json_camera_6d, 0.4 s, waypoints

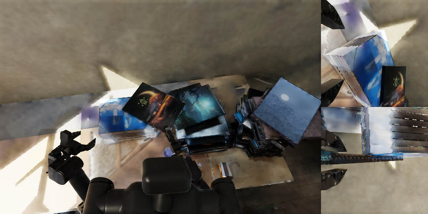R 34 142 1191, -43 -79 43, 2 -49 -87, 39. L -427 169 1107, 33 -34 88, 91 36 -21, 103. Camera 1349, 1 -48 -88
{"right": {"position": [0.034, 0.142, 1.191], "rotation": [-0.903, 0.368, -0.222, 0.017, -0.486, -0.874], "gripper": 0.039}, "left": {"position": [-0.427, 0.169, 1.107], "rotation": [0.246, -0.869, -0.429, 0.910, 0.359, -0.206], "gripper": 0.103}}

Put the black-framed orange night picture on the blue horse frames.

{"right": {"position": [0.029, 0.133, 1.195], "rotation": [-0.902, 0.372, -0.218, 0.015, -0.478, -0.878], "gripper": 0.000}, "left": {"position": [-0.427, 0.169, 1.107], "rotation": [0.246, -0.869, -0.429, 0.910, 0.359, -0.206], "gripper": 0.103}}
